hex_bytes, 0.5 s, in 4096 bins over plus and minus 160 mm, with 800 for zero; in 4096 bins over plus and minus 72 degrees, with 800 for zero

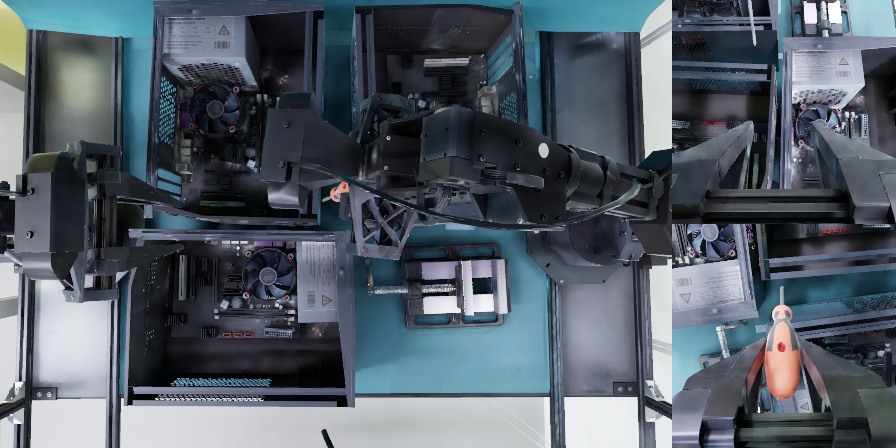R 28 470 62, -25 97 0, 10 2 99, 21. L -175 467 19, 73 69 0, 1 -1 -100, 41. Camera 830, 2 100 5, 100 -2 0

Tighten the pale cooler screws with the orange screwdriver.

659A787737D16FD8BFFFF8008048008027FE80166F
